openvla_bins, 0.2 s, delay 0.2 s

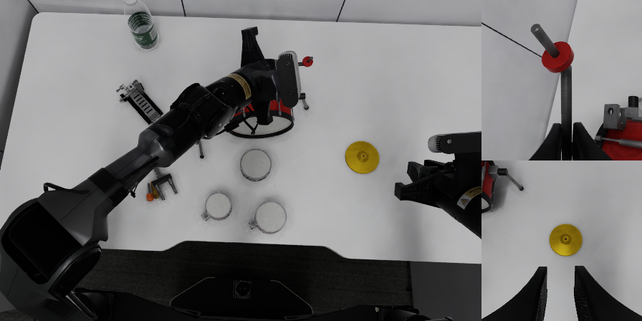R 289 14 609, -8 -33 94, 99 -9 5, 18. L 68 -171 695, 55 -46 70, 20 88 42, 7. Camera 864, 0 -27 -96

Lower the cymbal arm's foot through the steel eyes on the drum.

129 128 127 129 128 129 49 134 126 133 121 130 125 0
